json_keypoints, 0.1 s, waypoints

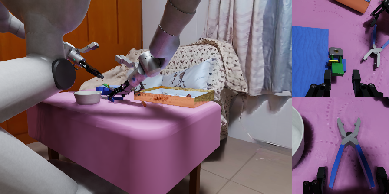R 287 -113 25, 33 75 -57, 92 -39 1, 68. L 409 61 106, -2 -84 -54, -98 -10 18, 28. Camera -518 -566 180, 92 35 -17, 36 -93 -1
{"right": {"points": [246.9, -204.0, 93.4, 246.2, -96.1, 24.7, 327.4, -130.9, 26.0]}, "left": {"points": [411.5, 162.3, 170.6, 386.1, 58.9, 110.4, 432.7, 63.5, 101.7]}}

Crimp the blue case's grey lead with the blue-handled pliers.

{"right": {"points": [247.3, -203.6, 104.3, 246.1, -96.2, 34.6, 328.3, -131.2, 36.5]}, "left": {"points": [411.1, 162.7, 170.4, 386.0, 59.1, 110.4, 432.7, 63.9, 101.5]}}
